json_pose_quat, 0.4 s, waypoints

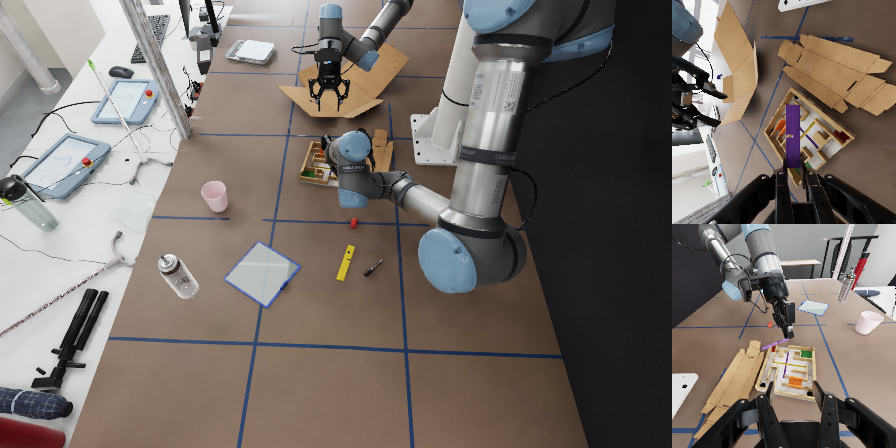R 436 42 168, 0 71 -71, 100 0 0, 62. L 434 216 109, 27 -59 -76, -39 65 -65, 21. Camera 372 1111 1020, 2 -57 -82, -100 -3 -1
{"right": {"position": [0.436, 0.042, 0.168], "rotation": [0.269, -0.654, -0.652, -0.272], "gripper": 0.062}, "left": {"position": [0.434, 0.216, 0.109], "rotation": [0.057, -0.239, 0.907, -0.342], "gripper": 0.021}}

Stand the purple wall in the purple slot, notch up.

{"right": {"position": [0.436, 0.041, 0.168]}, "left": {"position": [0.469, 0.178, 0.139], "rotation": [0.081, -0.192, 0.903, -0.376], "gripper": 0.000}}
